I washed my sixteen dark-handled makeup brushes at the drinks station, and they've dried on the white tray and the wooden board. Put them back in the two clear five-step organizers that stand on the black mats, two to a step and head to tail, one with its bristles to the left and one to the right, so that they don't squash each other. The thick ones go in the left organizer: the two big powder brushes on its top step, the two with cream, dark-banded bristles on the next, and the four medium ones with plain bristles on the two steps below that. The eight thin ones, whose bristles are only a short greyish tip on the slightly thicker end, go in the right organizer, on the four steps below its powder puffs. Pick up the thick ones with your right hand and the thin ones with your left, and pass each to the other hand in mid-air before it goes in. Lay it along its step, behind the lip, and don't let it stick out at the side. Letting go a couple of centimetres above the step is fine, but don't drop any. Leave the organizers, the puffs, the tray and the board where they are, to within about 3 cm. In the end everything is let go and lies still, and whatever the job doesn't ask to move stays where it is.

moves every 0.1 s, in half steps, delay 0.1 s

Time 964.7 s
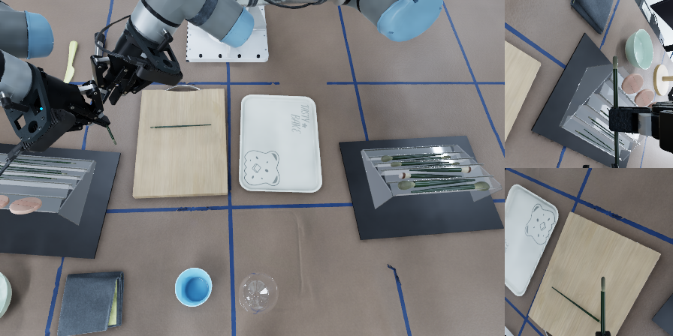C565 R435645340538590522423544454004 L433646352440572465438431463022

R496508500498498502496
R484522495492494504496
R467544488482486507496
R445568481469476510496
R423590472457466516496
R402606463445458521496
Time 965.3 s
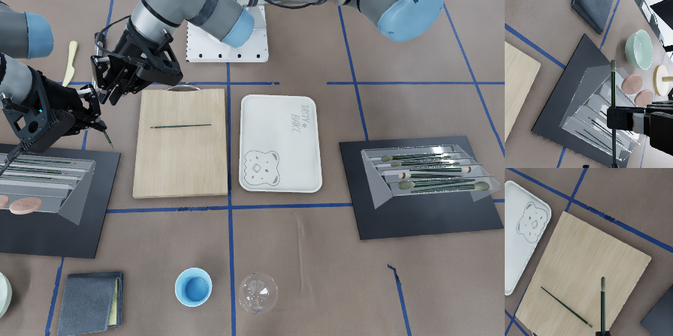C565 R431649338535592518424539448004 L433646352440572465438431463022

R384614454437450527496
R368614447430442533496
R359606443426436536496
R353592443424434540496
